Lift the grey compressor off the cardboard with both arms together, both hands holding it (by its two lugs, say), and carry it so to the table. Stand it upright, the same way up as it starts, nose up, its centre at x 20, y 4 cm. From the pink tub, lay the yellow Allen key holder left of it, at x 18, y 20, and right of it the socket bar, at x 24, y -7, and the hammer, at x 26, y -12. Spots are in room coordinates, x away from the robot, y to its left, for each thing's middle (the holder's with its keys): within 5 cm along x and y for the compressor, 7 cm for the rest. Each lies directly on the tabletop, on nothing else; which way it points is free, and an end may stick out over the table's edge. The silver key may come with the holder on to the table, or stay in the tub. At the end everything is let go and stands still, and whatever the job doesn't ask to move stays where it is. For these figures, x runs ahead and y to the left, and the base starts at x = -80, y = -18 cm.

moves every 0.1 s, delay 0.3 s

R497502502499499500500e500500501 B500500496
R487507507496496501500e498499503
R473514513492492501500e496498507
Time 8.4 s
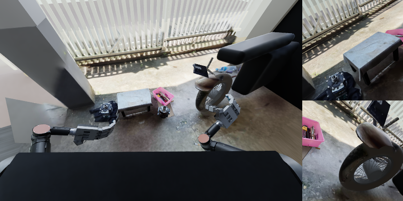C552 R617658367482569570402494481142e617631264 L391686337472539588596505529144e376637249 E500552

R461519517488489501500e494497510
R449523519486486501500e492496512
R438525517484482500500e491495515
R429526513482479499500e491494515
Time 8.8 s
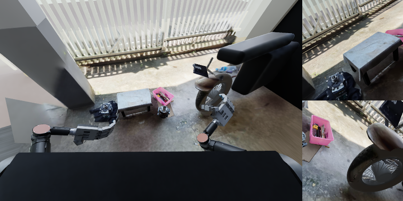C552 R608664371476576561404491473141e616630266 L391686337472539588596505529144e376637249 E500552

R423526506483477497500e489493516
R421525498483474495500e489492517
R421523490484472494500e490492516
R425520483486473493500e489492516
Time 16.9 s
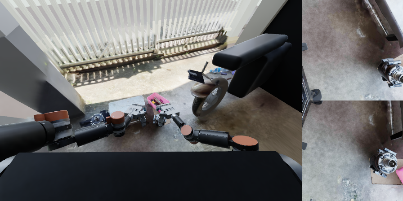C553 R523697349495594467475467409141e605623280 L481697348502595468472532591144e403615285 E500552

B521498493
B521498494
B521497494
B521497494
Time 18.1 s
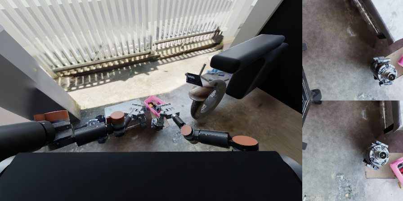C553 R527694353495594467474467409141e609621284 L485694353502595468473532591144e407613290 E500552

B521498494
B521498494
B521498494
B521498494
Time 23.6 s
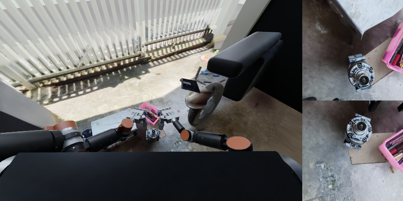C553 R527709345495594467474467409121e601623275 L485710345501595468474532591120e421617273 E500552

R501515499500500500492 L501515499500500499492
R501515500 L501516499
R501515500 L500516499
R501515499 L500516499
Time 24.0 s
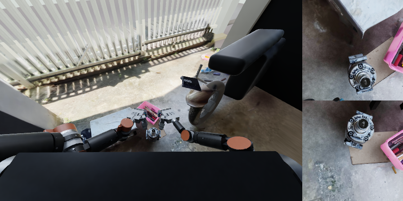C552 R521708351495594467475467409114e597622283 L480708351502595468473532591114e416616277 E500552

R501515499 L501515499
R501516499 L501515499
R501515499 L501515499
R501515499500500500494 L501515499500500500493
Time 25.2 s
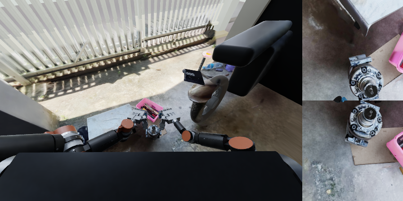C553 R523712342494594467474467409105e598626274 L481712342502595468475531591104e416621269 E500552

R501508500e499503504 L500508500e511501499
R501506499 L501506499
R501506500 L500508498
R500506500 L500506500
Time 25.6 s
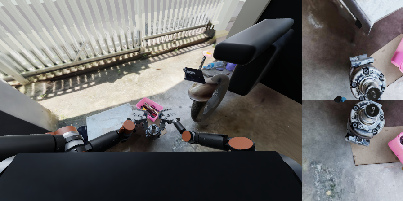C553 R525709347494594467473467410105e599623279 L483710347502595468475532592104e420618274 E500552

R500506500 L500506500
R500505500 L500506500
R500505500 L500505500
R500505500 L500504500
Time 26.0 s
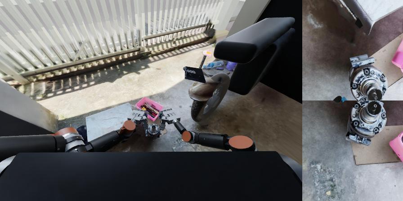C552 R526708344495594467474467409105e602621278 L484708344502595468474532591104e423616270 E500552

R500504499 L500504499
R500503499 L500504499
R500503500 L501504500
R501503500 L501503500
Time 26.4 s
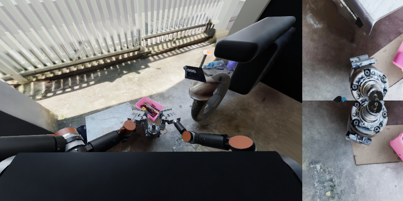C552 R526707344495594467474467409105e602621278 L484708344502595468474532591104e423616270 E500552

R501504500 L500503500
R500503500 L500503500
R500503500 L500504500
R500503500 L500504499
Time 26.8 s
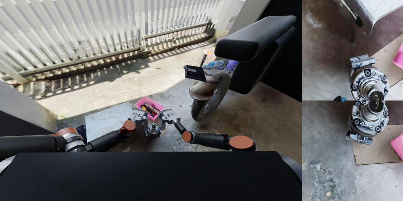C553 R526711344495594467474467409105e601624277 L484711344502595468474532591104e422619270 E500552

R500503500 L500503499
R500503500 L500503500
R500504500 L500503500
R500503500 L500503500
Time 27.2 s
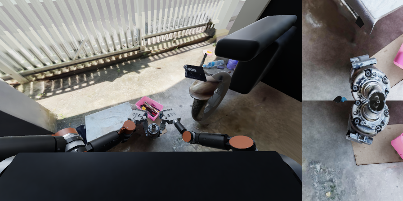C553 R526711344495594467474467409105e601624277 L484711344502595468474532591104e422619269 E500552

L500503500
L500502500
hold
hold
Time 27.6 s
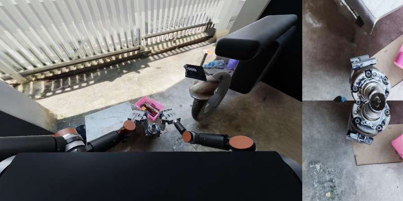C552 R525707346495594467474467409105e600621280 L482708347502595468474532591104e420616273 E500552

hold
R500507500 L501507500
R500513499 L501513500
R500516499 L500516499
R500511500 L500511500
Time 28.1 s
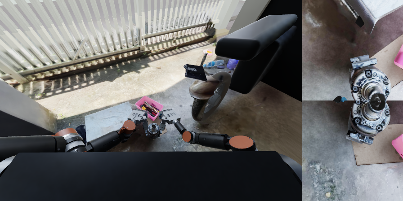C552 R525708347495594467474467409105e600621280 L482708347502595468474532591104e420616273 E500552

R500511500 L500511500
R500514500 L500513500
R500516500 L500515500
R500515499 L500515500500501501500
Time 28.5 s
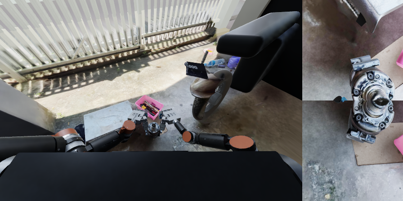C553 R528709342495594467474467409105e604623276 L486709342502595468474532591104e424618268 E500552

R500515499 L500516500
R500516500 L500515500
R500516500 L500515500
R500509499 L500510500
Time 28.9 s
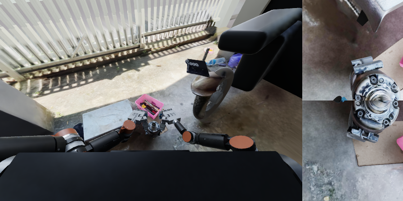C552 R529705346495594467474467409105e605618280 L487705346501595468474531591104e425613272 E500552

R500510499 L500510500
R500513500 L501513500
R500516500 L501516499
R500516500 L500515499
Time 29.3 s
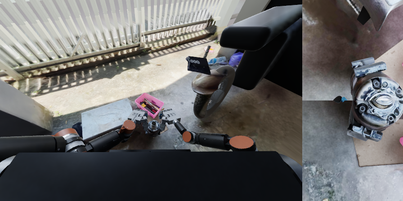C552 R526707342494594468473467409105e601620275 L484707342501595468475531592104e421615268 E500552

R500515500 L500515500
R500515499 L500515500
R500516499 L500516500
R500510500 L500510500
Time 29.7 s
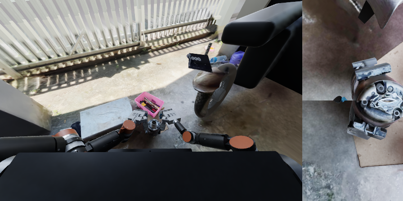C553 R530708345494594467473467409105e605621279 L488708346501595468475531592104e425616272 E500552

R500510500 L500510500
R500513500 L500513500
R500516499 L500516500
R500515499 L500515500
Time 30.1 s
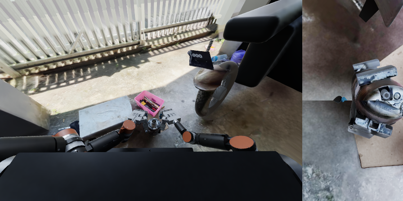C553 R528709344495594467474467409105e604623278 L486710344501595468474532591104e424618270 E500552

R500514500 L500513500
R500512500 L500512500
R500511500 L501511500
R500511500 L501510499
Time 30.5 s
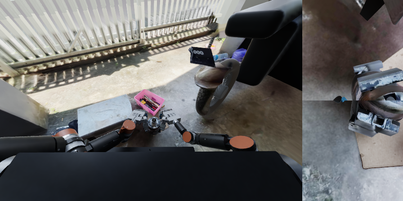C553 R526710342494594468473467409105e601623276 L484710343501595468475531592104e421619269 E500552

R500509500 L500509499
R500508499499500500493 L500508500500500500494
R500508499499501500493 L500508500500500500494
R500507500 L500507500
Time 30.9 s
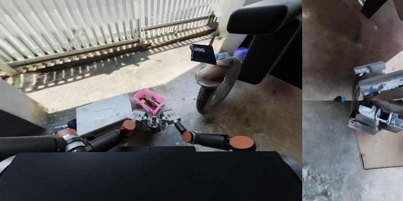C552 R531708350495594467474467409105e607621285 L489708350501595468474531591104e427617275 E500552

R500506500e500504504 L500506501
R500506500e501503505 L500506501
R500505501 L500506500
R500505500 L500505500
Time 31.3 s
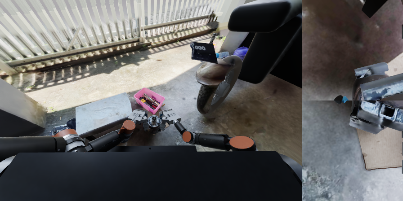C552 R530707344494594467473466410097e605621278 L488707345501595468475531592098e425616271 E500552

R500505500 L500504500
R500504500 L500504500
R500503500 L500504500
R500503500 L500503500
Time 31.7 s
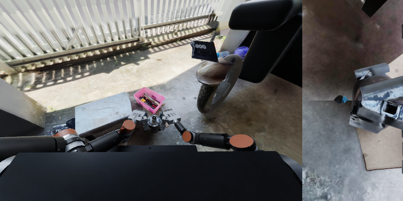C553 R527707344494594467473466410097e603620279 L486707344501595468475531591098e423616270 E500552

R500503500 L500503500
R500503500 L500503500
R500504500 L500503500
R500503500500499500488 L500502501500500500487
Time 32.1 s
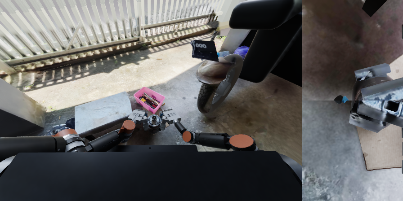C553 R528707344494594467473466410097e603620279 L486707344501595468475531591098e423616270 E500552

R500502501500499500488 L500502502500500500487
R501501502500500499487 L500501502500500500487
R500501502500500500488 L500501502500500500488
R499500502500500501487 L500501503500500500486
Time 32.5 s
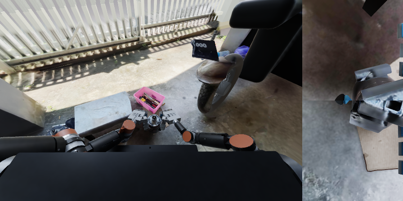C552 R527708346495594467474466409086e603621281 L485708346501595468474532591084e423617271 E500552

R500501502500500500489 L500501503500500500489
R500501502500500500494 L500501502500500500493
R500500501500500500495
hold
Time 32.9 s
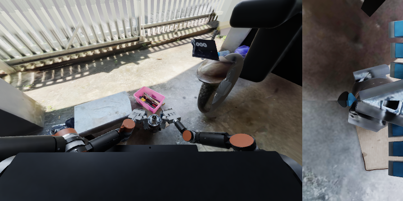C552 R527707347495594467474466409060e603620282 L485707347501595468474532591059e423616272 E500552

hold
hold
hold
R500501500500500500492 L500501500500500500492
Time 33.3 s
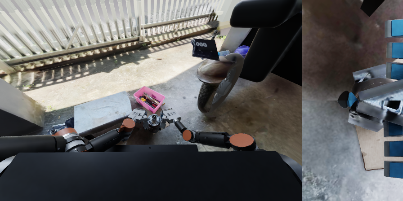C552 R527707347495594467474466409052e603620282 L485707347501595467474532591053e423616272 E500552

R500501500500500500492 L500501500500500500492
hold
hold
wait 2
R500501500500500500485 L500501501500500500484
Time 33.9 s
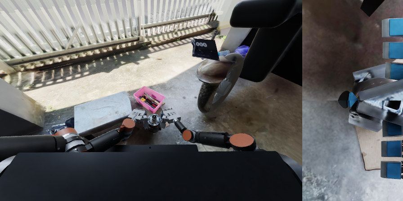C552 R527707347495594466474466409045e603620282 L485707347501595467474532591046e423616272 E500552

R500501500500500500485 L500501501500500500483
hold
hold
hold
hold
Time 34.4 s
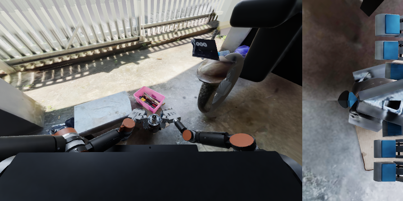C552 R527707347494594467474466409033e603620282 L485707347501595467474532591032e423616272 E500552

hold
R501498500500500500493 L501498499500500500494
R502495500500500500493 L502495499500500500494
R504491501 L504492500e494505496
R506489501 L506489500e495503498
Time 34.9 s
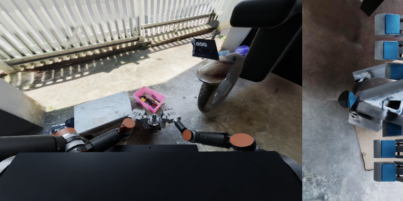C552 R527707347495594466474466409028e604620282 L485707347501595467474532591028e422616272 E500552

R504493501 L504493500
R503492501 L504493501
R505489502 L505489501
R505489502 L506489501
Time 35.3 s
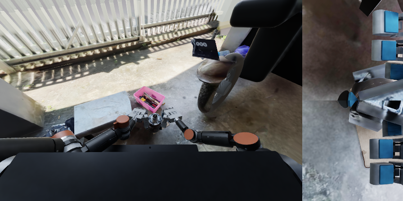C552 R529703347495594466474466409024e608619284 L487703347501594467474532591024e419620270 E500552

R502488502 L504489501
R501487503 L501487502
R500486503 L501486502
R500486503 L502486502
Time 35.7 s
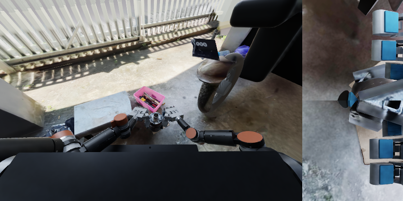C552 R530699347495594466474466409024e612618285 L488699347501594467474532591024e417620270 E500552

R500486502 L501486503e492497508
R500487502 L501488502e492497509
R500487503 L501487503
R500487503 L500486502
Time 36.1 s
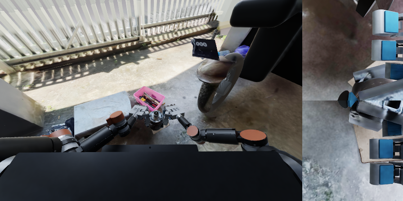C552 R531693348495594466474466409024e615617287 L489693348501594467474532591024e413621271 E500552

R500486502 L500486502
R500486502 L501487503
R499486503 L501486503
R499486503 L500486502
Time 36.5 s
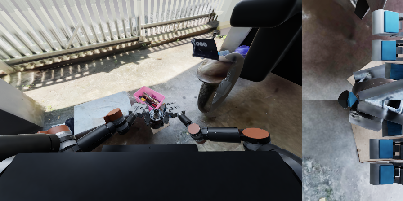C552 R531687349495594466474466409024e617615288 L489687349501594467474532591024e410621274 E500552

R500489502 L501489502
R500489502 L500489502
R499487502 L500486502
R498486503 L500486502e495494509
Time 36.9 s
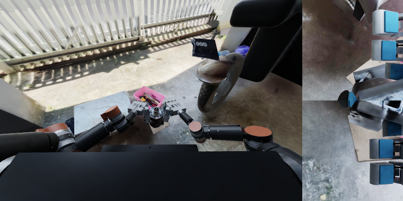C552 R531682350495594466474466409024e619614290 L489682350501594467474532591024e408620276 E500552

R498486503 L499486502e494493510
R499486502 L499486503
R499486502 L500486503
R499489502 L500489502
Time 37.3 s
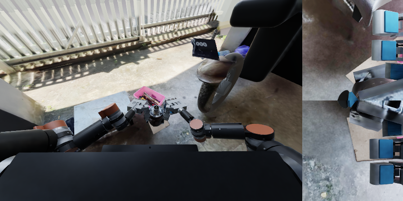C552 R530676351495594466474466409024e620612291 L488676350501594467474532591024e406619279 E500552

R498489502 L499489501
R498487502 L499487502
R498485503 L499486502
R498485503e498500499 L499486502
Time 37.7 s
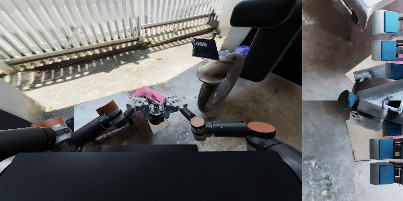C552 R530671351495594466474466409024e620610293 L488671351501594467474532591024e404617281 E500552

R498486502e498502498 L499486502
R497487501 L498486502
R498489502 L499489502e497493508
R497489503 L499489502500499500500e497492508
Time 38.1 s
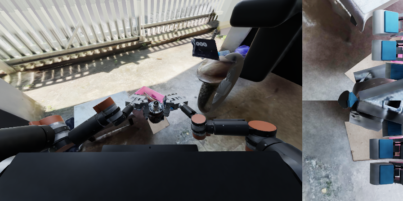C552 R529665352495594466474466409024e620609294 L487665352501594467474532591025e403616283 E500552

R496487503 L497487502
R496486503500499500500 L497486501
R496486503e497501498 L497486501501499500500
R497486503501499500500e497504497 L498486502
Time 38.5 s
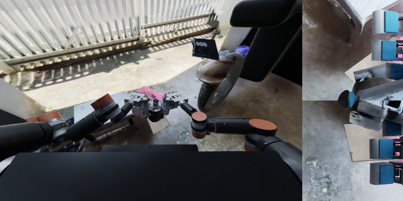C552 R528660353495594466474466410024e619608295 L486660352501594467473532591024e401613286 E500552

R496487501 L498487501500499499500
R497489502 L498489501
R496489503500499501500 L497489501500499500500
R496487503 L497487501
